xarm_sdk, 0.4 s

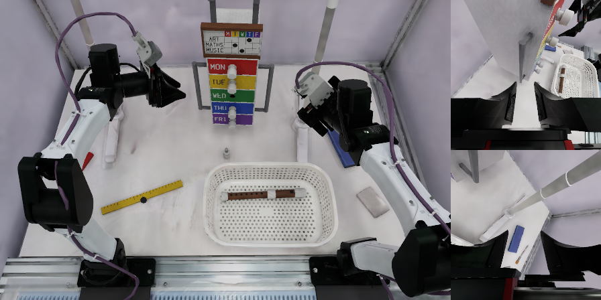R 378 -257 230, 85 17 -50, 47 -67 57, 75. L 419 136 269, 38 -90 -22, -91 -41 10, 38. Camera -175 0 944, 51 2 -86, 0 -100 -2
right.set_servo_cartesian([377.8, -256.8, 230.0, 131.2, -40.6, 71.9])
right.set_gripper_position(713)
left.set_servo_cartesian([418.6, 135.6, 268.7, 156.1, -76.1, -42.5])
left.set_gripper_position(362)

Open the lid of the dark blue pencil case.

right.set_servo_cartesian([362.1, -313.3, 161.4, 152.8, -40.0, 45.5])
right.set_gripper_position(717)
left.set_servo_cartesian([433.0, 143.1, 282.4, 177.2, -78.6, -59.8])
